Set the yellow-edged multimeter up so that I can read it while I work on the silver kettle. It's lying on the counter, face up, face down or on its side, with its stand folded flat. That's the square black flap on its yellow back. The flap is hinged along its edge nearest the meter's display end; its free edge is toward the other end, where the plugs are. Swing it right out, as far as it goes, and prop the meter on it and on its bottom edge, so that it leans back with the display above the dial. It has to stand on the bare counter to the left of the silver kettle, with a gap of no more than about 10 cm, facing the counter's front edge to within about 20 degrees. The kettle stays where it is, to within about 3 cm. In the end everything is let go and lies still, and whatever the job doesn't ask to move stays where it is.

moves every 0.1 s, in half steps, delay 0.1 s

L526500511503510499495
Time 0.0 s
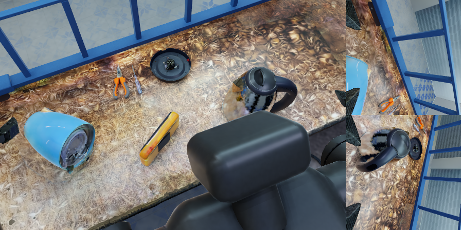C561 R610675375446560559572496570095e634687281 L387678346503558581600499497095e424681244

L553502523506522496495
L594510529509534495492
L618518530510538498494
L631526523507538499492
L635530516505536498494
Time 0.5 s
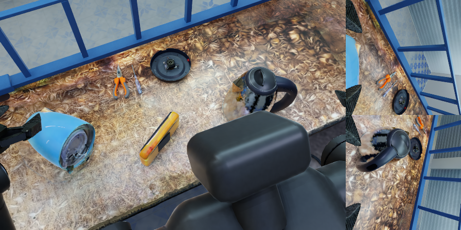C561 R610675375446560559572496570095e634687281 L407679352524552582596499472087e428685245

L632536506502532501492
L633540498501528503494
L633546489498524504492
L630552481496520505494
L625556472493516506492
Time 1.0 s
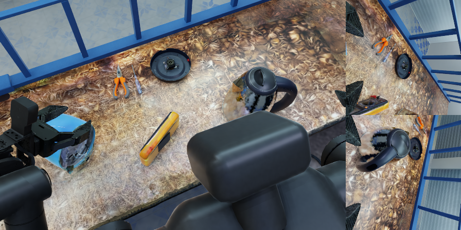C561 R610675375446560559572496570095e634687281 L443690352543553573585502448075e438693240

L623560465491512507495
L620564457486508507500
L621566451484506506500
L605564453484502506500
L591562454485498505500
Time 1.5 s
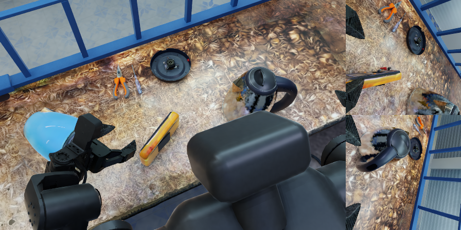C561 R610675375446560559572496570095e634687281 L469704344542562566583502445071e445695233

L564546471490498502500
L546532485493502501500
L519516495
L507502499
hold
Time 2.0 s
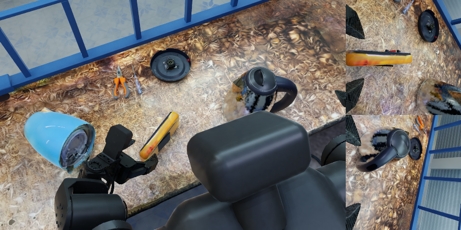C561 R610675375446560559572496570095e634687281 L480713339540568562584500445071e448696231

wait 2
L511516515500498500500
L519534532
L528544538
L528544538
L525538532
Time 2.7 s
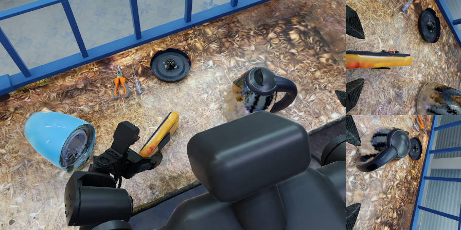C561 R610675375446560559572496570095e634687281 L483719345539568563584501446071e450698234

L521532528
L516524524
L514520519
L508512512500498500460e517508505
L503506503500498500460e515506500
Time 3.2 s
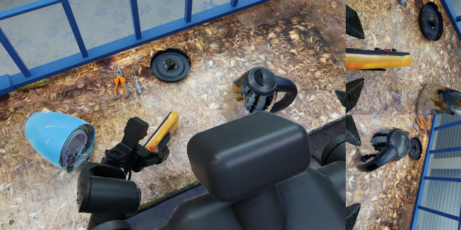C561 R610675375446560559572496570095e634687281 L487726351539568563585501447067e453700237

L507502499499500497460
L503502499499500497460
L500502500500500500465
L500502500500500500465
L500502500500500500465
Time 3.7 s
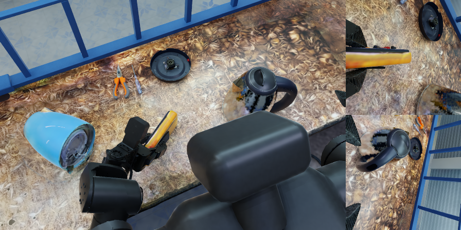C561 R610675375446560559572496570095e635686281 L488726352539567563585501447035e454701238

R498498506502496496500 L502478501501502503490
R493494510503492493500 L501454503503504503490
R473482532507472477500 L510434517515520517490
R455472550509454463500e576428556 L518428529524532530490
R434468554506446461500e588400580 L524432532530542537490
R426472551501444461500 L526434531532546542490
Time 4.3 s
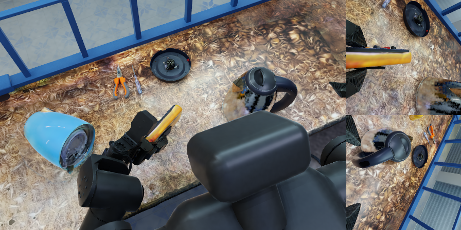C561 R603671383444567550551480584095e643677290 L490715355539567563574518435035e443696245

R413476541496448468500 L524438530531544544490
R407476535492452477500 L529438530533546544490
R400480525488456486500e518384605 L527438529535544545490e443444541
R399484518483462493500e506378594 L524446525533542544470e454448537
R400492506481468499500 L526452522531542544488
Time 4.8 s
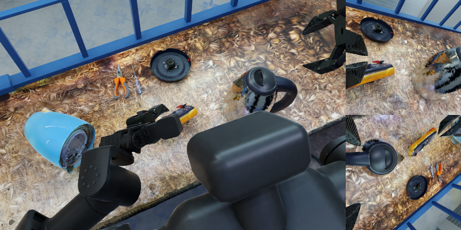C561 R576666390442580515502484599095e653647317 L498698363539562568524564427000e425681257

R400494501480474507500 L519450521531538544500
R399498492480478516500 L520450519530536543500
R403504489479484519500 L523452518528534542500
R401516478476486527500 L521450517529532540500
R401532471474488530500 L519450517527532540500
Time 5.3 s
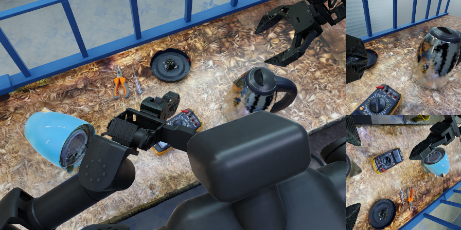C561 R549664387428569490484498599095e650620329 L503687367539558571478581446000e418671265

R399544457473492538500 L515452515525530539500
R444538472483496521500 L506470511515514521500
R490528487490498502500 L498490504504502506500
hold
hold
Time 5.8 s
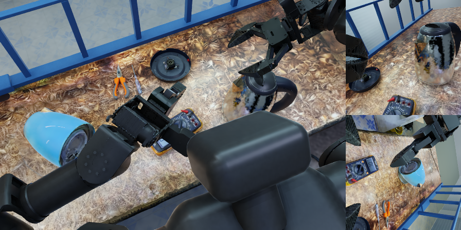C561 R534669382417551477478508597095e644614336 L506680369539556573454580462000e417666270

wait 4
L503522499494490500518
L503542497487478499518
L510570487476466490533
L507588483468454482524
L504592480465454474532
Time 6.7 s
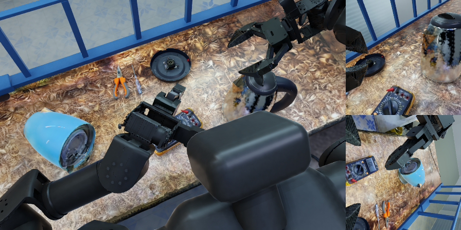C561 R534669382417551477478508597095e644613336 L504689369525564573467576444025e424673275

L500586478463456469523
L489574480463456465533
L489566480464458463523
L482558481462460460533
L479552483461462460523
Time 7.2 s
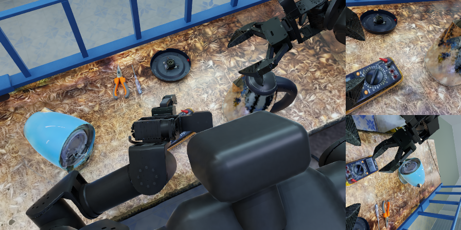C561 R534669382417551477478508597095e644613336 L502708364520580556516554417069e438686279

L474546485461462460521
L474542485461464458512
L477538488465470464506
L477534493470476468500
L488526497479484478500
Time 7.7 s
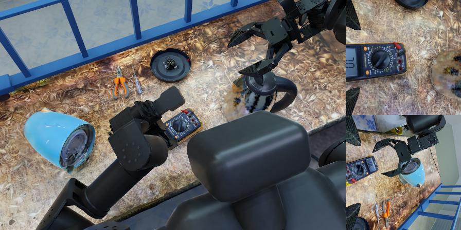C561 R534669382417551477478508597095e644613336 L497720359537586535553512416094e443691276

L491522501488490488500
L500512500494496493500
L498506499
hold
hold
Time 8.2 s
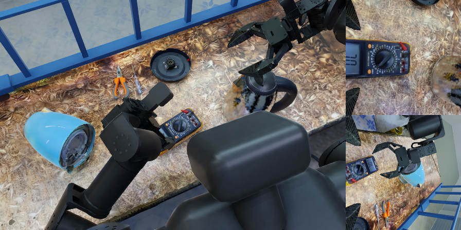C561 R534669382417551477478508597095e644613336 L495723359542585530558500419095e446694274

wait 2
L512524507
L522544514
L528556512
L527556514
L523550512
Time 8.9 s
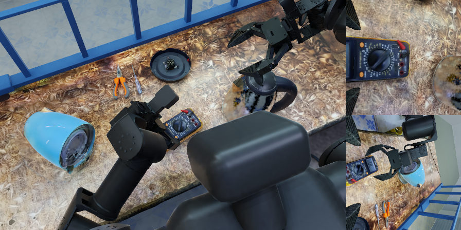C561 R534669382417551477478508597095e644613336 L499731362542585531558501419095e451697273

L520542509
L514532508
L513528505
L505516504500502500460
L502506501500502500460
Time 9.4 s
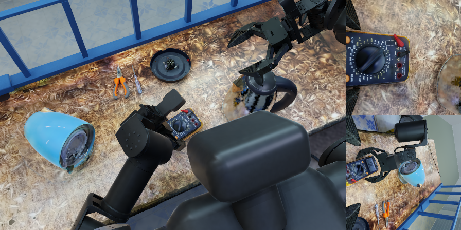C561 R534669382417551477478508597095e644613336 L504740365542585530558500418093e457699272

L497502501500500500460
L498502499500498500460
L498502499500498500460
L498502499499500502460
hold
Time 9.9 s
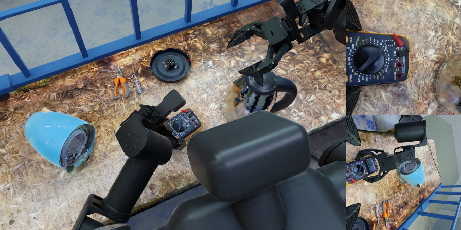C561 R534669382417551477478508597095e645614336 L504740365543585531558501418088e457700272

hold
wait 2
R504496495503502503500 L500476500504502502490
R507494490505502509500 L502452501508506506490
R514486478510506522500 L513432510531520520490
R521478465515508532500 L522428514548532529490
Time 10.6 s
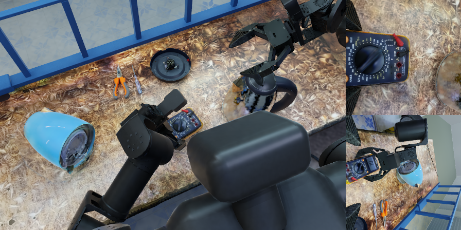C561 R535669380415548479479504598095e647621332 L503735365539586533555507417088e454698272

R516468461515506541494 L530436506551538533490
R512462466515506541494 L528442505552538535490
R513476469512504533492 L528446501552540537490
R513486469511502526495 L527446498550540536490
R509492473509498521495 L523444501550540536490
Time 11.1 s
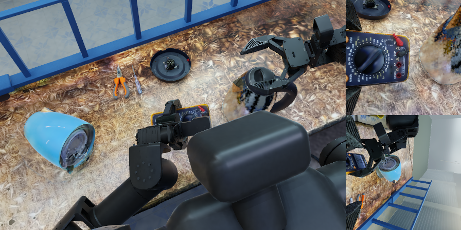C561 R539663371404524487483485598088e653657311 L509721367528575560515558420088e444695266

R506494476507496518500 L521442502552540537490
R502498479505494513500 L519442501551540539490
R500502480502494512500 L518444499549540538490
R495504485501492507495 L518442499549540538490
R493506486502490505495 L516440498549540538490
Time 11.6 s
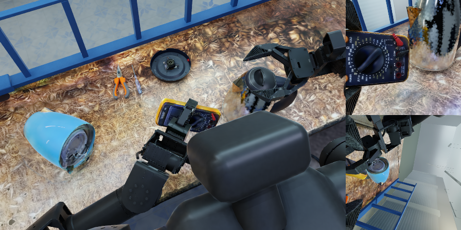C561 R540661365402511483481478596085e651665305 L514708367531553579466584458088e430686261

R488506488501486503494 L516438498549542538490
R484508491498486499500 L513436499549542538490
R480508496495484496500 L512434498549540538490
R478510495494482493500 L510434498549540538490
R472514499493480491500 L509434495547542537490
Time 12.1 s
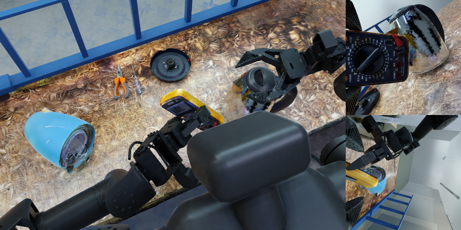C561 R536664362406511469467481592079e648665314 L518693365551529581429568520088e417671260

R469514502489478489500 L506432496547542537490
R463516506487476484500 L505430498549544538490
R457516508486474481500 L503426497550544536490
R451514508486476481500 L501430498543538531490e485464505
R446512510485478483500 L499436497538534527490
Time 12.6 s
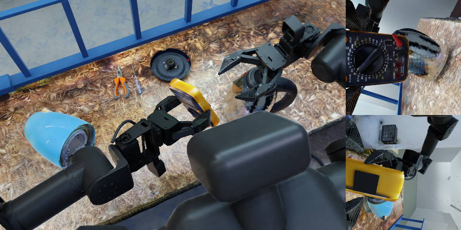C561 R528671362417519447447501585079e639664331 L521679362573519565432526569088e411659260

R455506503489482489500 L500452500527524518490
R461502499494490493500 L498468504516512509490
R479502498498496495500 L502480501507506503490
R492500499 L502486501
L503488499
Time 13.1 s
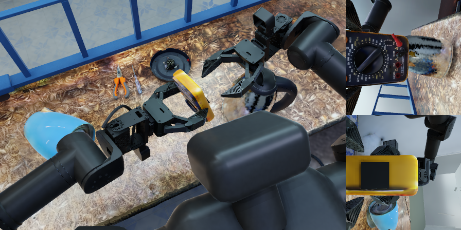C561 R521672363423521439440510579079e629667340 L520674362579519559439511578088e410655261

L503488499
L503488499
L503490497
L503494499
L503496499
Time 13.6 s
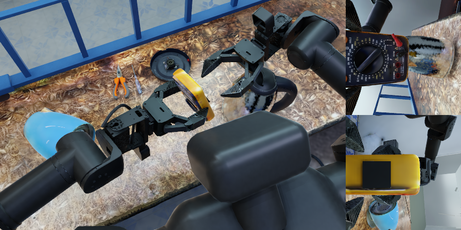C561 R521672363424522439440510579079e629667340 L520673362579518559439510579088e410655261

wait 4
R489502489499500502493
R480506481497500503493
R478506480497498503493
R481504483
R489502491500500500460
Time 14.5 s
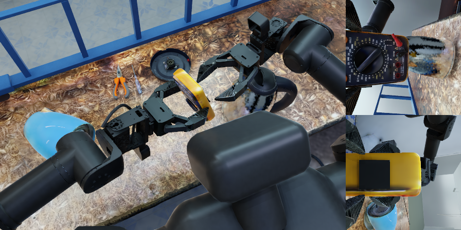C561 R518673360424520439439510579072e628669340 L520673362579518559439510579088e410655261

R495500496500500500460
R498500499500500500460
R498500499500500500460
R498500499500500500460
R498502499500500500460
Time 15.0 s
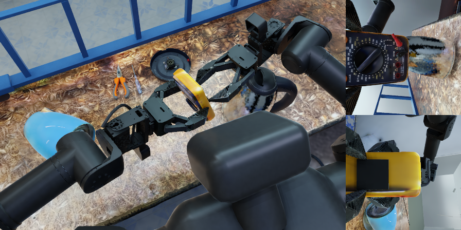C561 R517673359424520438439510579056e627669340 L521673362579518559439510579088e410655262

R504500502508500492490 L496502498494502508490
R507500505514498482490 L493504495489502517490
R509492508521498476490 L491498496486502522490
R511490511524496475490 L489498495485504524490
R510486513524496475490 L489494495485504526490
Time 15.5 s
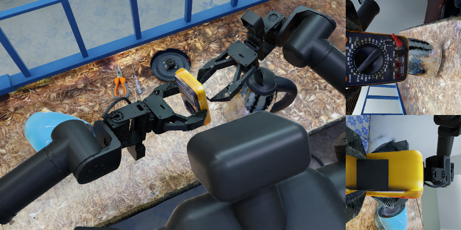C561 R518674360429536440440511579056e627664344 L519675360577534554439511579088e409650266

R512486512524496473490 L489494495482504527490
R512484514524496473490 L488492497484504528490
R509484515525496472490 L486492496484504528490
R508484512520498478490 L486492496482504527490
R508484512515498485490 L486490498482504527490
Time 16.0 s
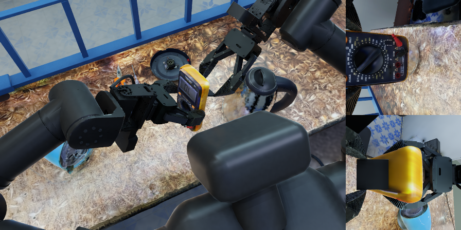C561 R521672362443563447439511578056e624654351 L516675358567560543439511579088e411640279

R506488511507500494490 L489494500487504521490
R505490509e510480502 L489496500489502515490
R505494504e512484498 L494500498494500508490
R506496507 L496502500
R503500503 L494504498
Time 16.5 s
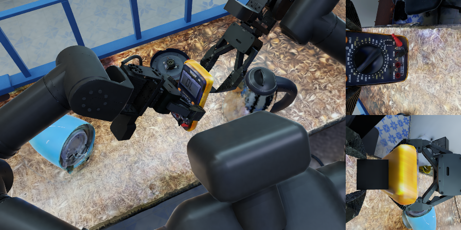C561 R521670363446567449439510579056e623649354 L515674358559572536440510579088e416631289

R503500503 L494506498
R503500503 L494506498
R503500503 L494506498
R503500503 L496506498
R503500503 L496504498
R503500503 L496504498
R503500503 L496504498
R502500505 L496504498
R502500505 L496504500
R503500503 L496504498
R503500503500502500540 L496504498
R503498503500502500540 L496504498
R520484515500500500536 L499516502496494498490
R534472523499498502520 L506526507494486498490
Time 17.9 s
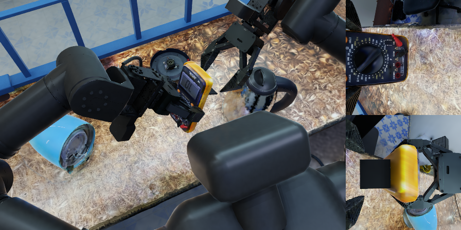C561 R523669364446567449440511579082e625648353 L515675357558573536439510579088e416631289

R556474528501500503506 L514566508483466499490
R569482522e550470473 L525596508472450499490
R570498514e553470466 L526612500462444502490
R567508511 L527610498459442504490
R562514502 L528602496457444508490
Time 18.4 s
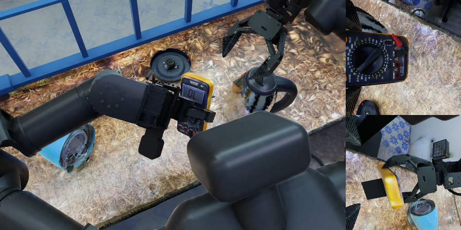C561 R537666369445567450439509579095e633643348 L518694360541582541413522544088e421639295

R558516501 L526596494457446510490
R554518497 L526586494458444513490e570560551
R552520496 L525582491458444513490e576562547
R548522494 L530576486456448512490
R544522495 L523572488456450516490
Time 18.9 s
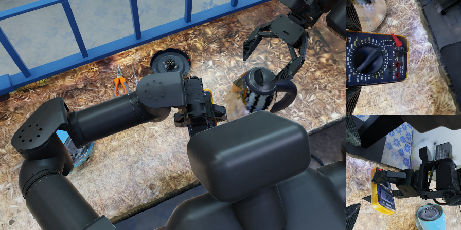C561 R551670369446567449439510578095e643639340 L522716359513597520403517485088e437651308

R533516494 L519568491468462515490
R523512497 L515564491477474512490
R510506498 L508550492488486508490
L506538496e512498507
R497498497 L503520499e502490505
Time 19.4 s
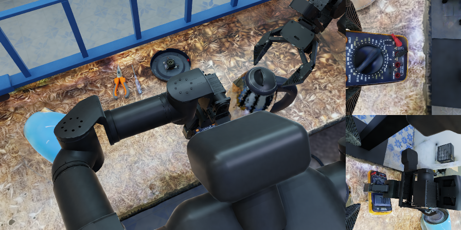C561 R558673369446567449439510579095e647636335 L525731357501600500409501458088e451657314

R497498497 L498504504
hold
hold
hold
hold
hold
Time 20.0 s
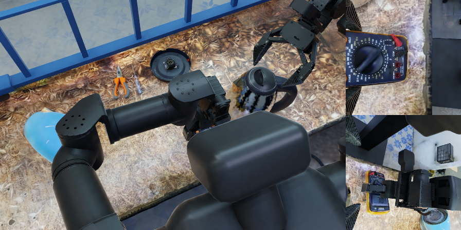C561 R558673369446567449439510579095e647636335 L525732358500600500409500458088e451656315

hold
hold
L501500498500500500514
L500500500500500500508
L500476500500500500506
L501454498
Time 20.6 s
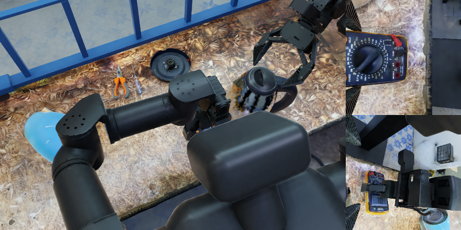C561 R558673369446567449439510579095e647636335 L526732357500600500409500458092e451655315

L499430502
L496418500e486444512
L497432503e489442511
L494450508
L495480502
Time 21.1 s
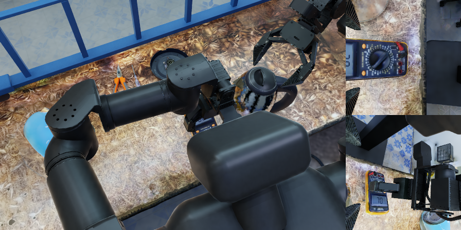C561 R558673369446567449439510579095e647636335 L526715357501600500409501458094e449647317

L496494500
L496502498
L496502498
L496502498
L496502498
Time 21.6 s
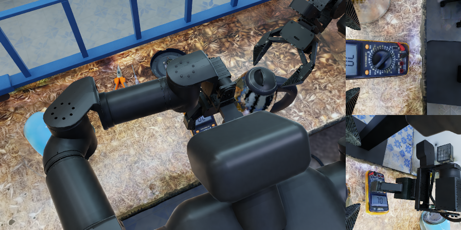C561 R558673369446567449439510579095e647636335 L526713357501600501409501458094e449645317

hold
hold
hold
hold
hold
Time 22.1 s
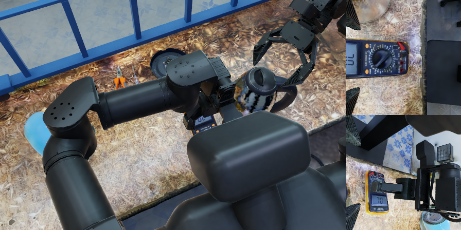C561 R558673369446567449439510579095e647636335 L526713357500600500409500458094e449645317

hold
hold
hold
hold
hold
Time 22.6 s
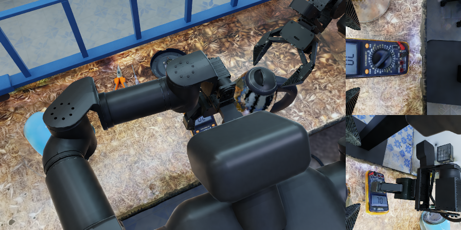C561 R558673369446567449439510579095e647636335 L526714357500600500409500458094e449645317

done
